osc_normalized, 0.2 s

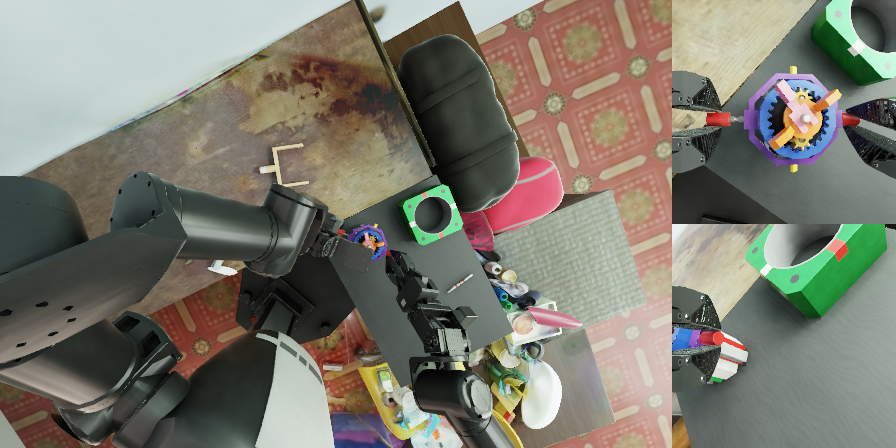R 393 -46 87, 19 53 -83, -90 -25 -36, 13. L 346 104 82, 10 -28 -96, -95 -30 -2, 13. Camera 416 173 819, -8 -7 -99, 66 -75 0

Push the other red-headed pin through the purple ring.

[0.000, 0.000, 0.000, 0.000, 0.000, 0.000, 1.00, -0.010, 0.034, -0.001, 0.000, 0.000, 0.000, 1.00]
